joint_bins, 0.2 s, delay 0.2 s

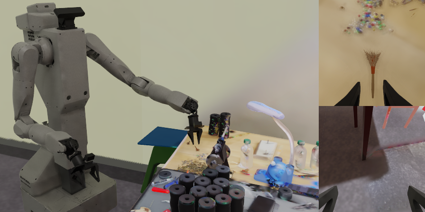R joints 6 -8 0 98 0 -40 1, 599 -282 -12, 80 -6 -60, 3 -99 14, 89. L joints 38 31 -27 -55 0 36 51, 778 327 31, 43 -36 -83, -65 -76 0, 30. Torso joints -380. Base. Camera 1741 -1085 871, -62 71 -34, 75 66 0

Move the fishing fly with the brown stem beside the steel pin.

128 128 128 128 128 128 128 253 130 126 127 132 128 125 128 85 128 128 128 128
